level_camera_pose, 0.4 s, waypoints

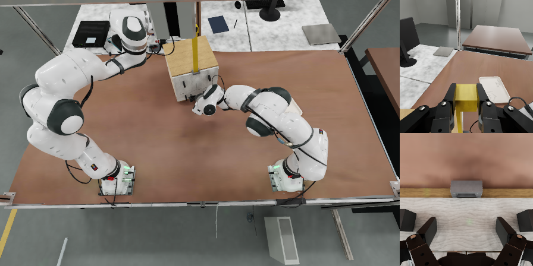R -38 1124 814, -22 62 76, -96 0 -28, 88. L -39 598 811, 91 30 27, 29 -1 -96, 30. Camera 1192, -2 91 41, 100 2 0
R491781454478562576404500472088 L490649453591530527529499404030

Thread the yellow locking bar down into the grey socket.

L490654451591531528529499404000
